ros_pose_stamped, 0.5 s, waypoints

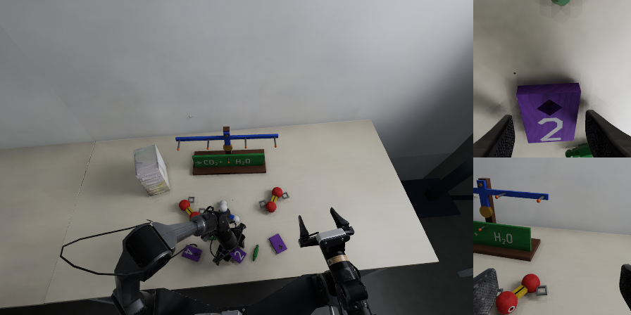R 183 -282 214, 99 11 -13, 12 -99 7, 100. L 145 -16 19, -24 -25 -94, 74 -67 -1, 57. Camera -87 -25 983, 56 -3 -83, -9 -100 -3
right_pose: {position: {x: 0.1825, y: -0.2823, z: 0.2137}, orientation: {x: -0.748, y: -0.068, z: -0.661, w: 0.011}}
right_gripper: {position: 0.0998}
left_pose: {position: {x: 0.1455, y: -0.0156, z: 0.0190}, orientation: {x: 0.899, y: 0.400, z: -0.163, w: 0.069}}
left_gripper: {position: 0.0573}

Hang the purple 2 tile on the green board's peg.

left_pose: {position: {x: 0.1464, y: -0.0141, z: 0.0165}, orientation: {x: 0.897, y: 0.407, z: -0.155, w: 0.071}}
left_gripper: {position: 0.0170}
